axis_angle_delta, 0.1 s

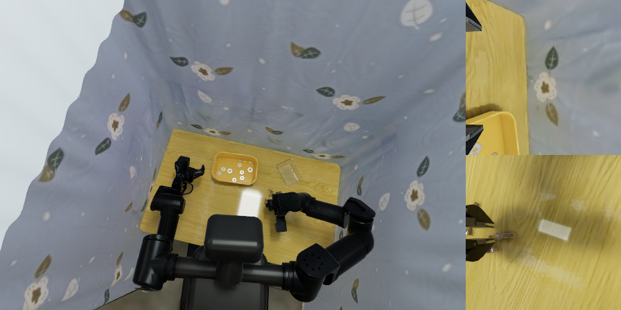R 296 -202 43, 14 4 -99, -18 98 2, 15. L 458 219 161, 80 -15 -58, -18 -98 1, 107. Camera 64 6 1420, 34 1 -94, 8 -100 2

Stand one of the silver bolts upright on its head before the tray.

right position: -1.0 0.0 -0.4; rotation: -0.62 -0.57 0.54 0.8; gripper: 1.5
